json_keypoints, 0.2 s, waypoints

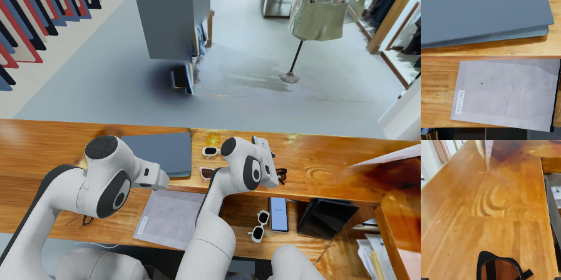R 411 -259 349, 21 -72 -66, -98 -16 -13, 78. L 238 221 439, 15 -3 -99, -2 -100 3, 78. Camera -68 -27 1091, 62 4 -78, 7 -100 0
{"right": {"points": [385.9, -172.9, 428.5, 458.6, -251.6, 355.4, 362.7, -266.9, 342.3]}, "left": {"points": [220.4, 225.1, 557.8, 237.3, 172.4, 440.6, 239.5, 270.4, 437.9]}}

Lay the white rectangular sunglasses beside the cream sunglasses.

{"right": {"points": [430.3, -286.3, 470.6, 490.8, -343.8, 371.5, 393.4, -345.1, 361.2]}, "left": {"points": [201.0, 146.4, 513.6, 230.0, 93.3, 399.0, 236.7, 191.0, 397.2]}}
